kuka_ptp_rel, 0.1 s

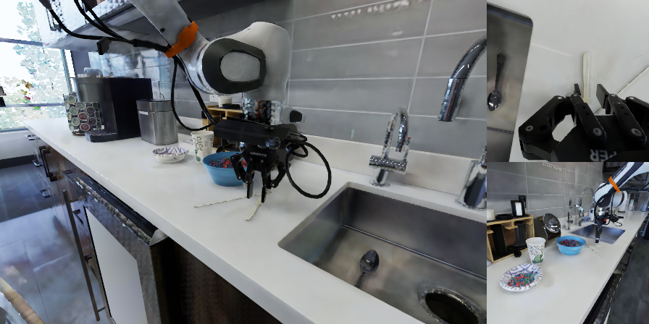R joints -24 10 -8 -127 5 135 -43, 455 -281 199, -1 4 -100, -11 99 5, 32. Camera 28 -503 437, 81 49 -31, 52 -85 0

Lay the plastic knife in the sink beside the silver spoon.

PTP_REL {A1 0.06, A2 -0.09, A3 0.05, A4 -0.13, A5 -0.08, A6 0.04, A7 0.07}
GRIP(31.8)
